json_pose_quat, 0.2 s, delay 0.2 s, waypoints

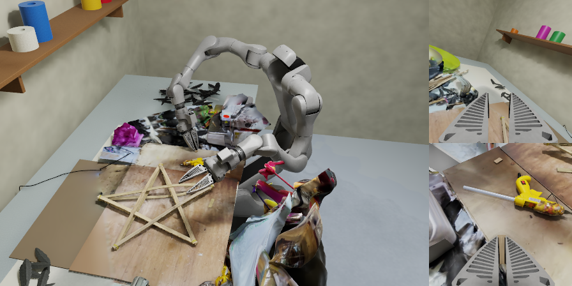R 400 -196 15, -18 44 -88, 93 37 0, 12. L 617 411 291, 95 26 -17, 31 -85 41, 43. Camera 887 1488 1247, -28 -78 -56, -94 34 0
{"right": {"position": [0.400, -0.196, 0.015], "rotation": [0.201, -0.543, -0.804, -0.135], "gripper": 0.012}, "left": {"position": [0.617, 0.411, 0.291], "rotation": [0.053, 0.719, 0.264, 0.640], "gripper": 0.043}}

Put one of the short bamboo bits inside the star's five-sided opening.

{"right": {"position": [0.411, -0.180, 0.022], "rotation": [0.199, -0.544, -0.804, -0.136], "gripper": 0.008}, "left": {"rotation": [0.054, 0.721, 0.264, 0.638], "gripper": 0.044}}
